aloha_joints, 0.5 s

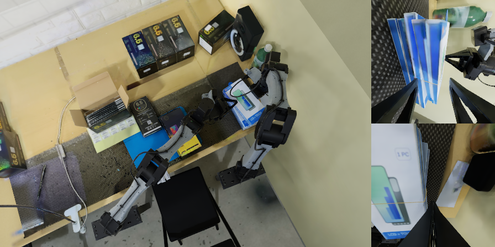R joints -33 111 88 -65 0 -48, 311 -502 85, 2 -1 -100, 25 -97 2, 0. L joints -60 162 136 6 25 -84, 300 -369 73, 5 -95 -31, 7 -31 95, 59. Camera 40 -47 1139, 23 -8 -97, -36 -93 -1
[-1.051, 2.825, 2.367, 0.104, 0.438, -1.466, 0.60, -0.577, 1.944, 1.536, -1.137, -0.003, -0.837, 0.00]

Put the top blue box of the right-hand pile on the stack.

[-1.053, 2.831, 2.368, 0.089, 0.440, -1.478, 0.61, -0.577, 1.944, 1.536, -1.137, -0.003, -0.837, 0.00]
